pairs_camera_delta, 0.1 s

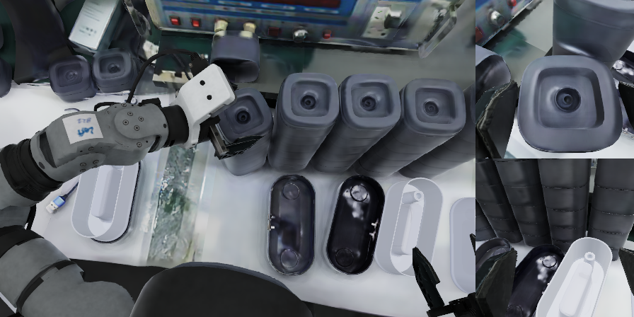R 289 125 515, -23 -83 50, 97 -20 11, 80. L 7 -65 528, 78 -22 58, 43 87 -25, 80. Camera 708, 0 -25 -97

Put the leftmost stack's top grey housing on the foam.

L: position x=+0 y=+1 z=+4 rotation rx=+1.0 ry=-0.4 rz=+0.3
